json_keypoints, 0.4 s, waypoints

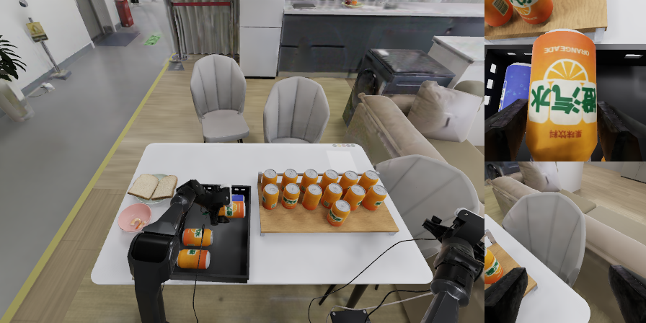R 247 -543 291, 61 -67 -44, -73 -69 4, 83. L 418 138 111, 20 -51 -84, -98 -3 -21, 65. Camera -82 75 895, 70 0 -71, 1 -100 1
{"right": {"points": [174.1, -463.6, 343.0, 284.1, -508.2, 288.7, 209.6, -578.8, 292.9]}, "left": {"points": [394.4, 199.2, 211.7, 376.3, 137.1, 101.9, 459.8, 139.7, 120.1]}}

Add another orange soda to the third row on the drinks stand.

{"right": {"points": [174.1, -463.7, 343.1, 284.1, -508.3, 288.8, 209.6, -578.8, 292.7]}, "left": {"points": [393.8, 200.4, 216.3, 398.2, 138.5, 111.3, 441.1, 140.3, 121.3]}}
